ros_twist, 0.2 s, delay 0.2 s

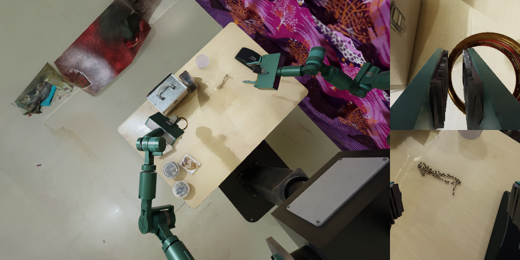R 477 -228 148, 60 31 -73, 60 -78 16, 80. L 525 183 120, 12 -56 -82, -98 -21 0, 11. Camera 325 233 1142, 10 -8 -99, -64 -77 0

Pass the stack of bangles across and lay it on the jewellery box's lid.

right_twist: {linear: {x: 0.048, y: -0.243, z: -0.072}, angular: {x: -0.16, y: 0.34, z: -0.94}}
right_gripper: {position: 0.080}
left_twist: {linear: {x: 0.059, y: 0.218, z: -0.030}, angular: {x: 0.05, y: 0.00, z: 0.34}}
left_gripper: {position: 0.007}
